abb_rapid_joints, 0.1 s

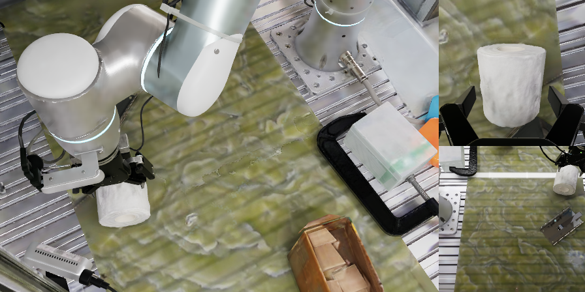R joints 17 -33 8 98 -4 40 -50, 631 159 103, 0 0 -100, 96 -27 0, 93. Camera 629 540 990, -23 -38 -90, -88 47 3
MoveAbsJ [16.8,-33.3,7.7,98.0,-4.4,40.1,-49.7], vmax, fine, tool0;
g_MoveTo 92.8;

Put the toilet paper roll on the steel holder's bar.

MoveAbsJ [16.9,-34.0,7.4,98.7,-4.6,41.2,-49.5], vmax, fine, tool0;
g_MoveTo 92.6;
